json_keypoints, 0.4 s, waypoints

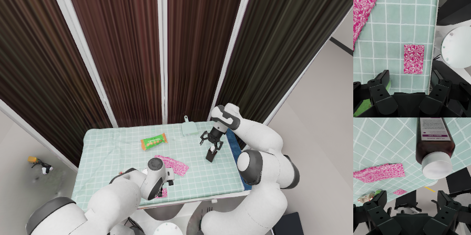R 504 -230 182, -50 42 -76, -62 -79 -3, 85. L 271 66 113, 0 0 -100, -98 -19 0, 72. Camera -50 -20 1161, 64 0 -77, 2 -100 2
{"right": {"points": [563.6, -280.7, 272.7, 536.5, -189.0, 183.3, 471.7, -271.4, 179.8]}, "left": {"points": [270.3, 66.1, 233.2, 225.4, 57.1, 113.1, 315.8, 74.9, 113.4]}}

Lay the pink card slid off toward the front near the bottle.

{"right": {"points": [526.9, -230.0, 265.7, 513.4, -145.1, 167.0, 449.2, -227.5, 160.4]}, "left": {"points": [295.3, 71.3, 271.0, 250.0, 61.0, 151.1, 340.1, 81.3, 150.9]}}
